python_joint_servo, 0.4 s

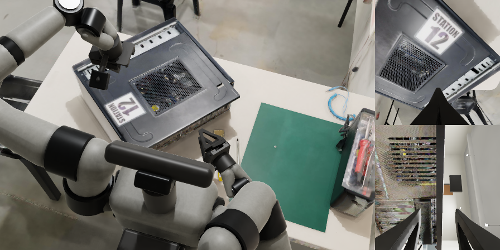R joints 34 45 -15 -139 -79 -20 6, 333 1 162, 63 77 0, 0 0 100, 40. L joints -82 79 -63 -109 -18 -66 -68, 353 248 369, 14 1 -99, -3 100 1, 0. Camera -266 -126 1242, 49 14 -86, 28 -96 0
right.servo_j([0.593, 0.794, -0.262, -2.424, -1.373, -0.355, 0.102])
right.gripper.move(0.040)
left.servo_j([-1.437, 1.373, -1.095, -1.904, -0.320, -1.150, -1.193])
left.gripper.move(0.000)

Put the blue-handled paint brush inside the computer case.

right.servo_j([0.494, 0.656, -0.379, -2.336, -1.442, -0.350, 0.037])
left.servo_j([-1.438, 1.374, -1.095, -1.905, -0.320, -1.150, -1.192])
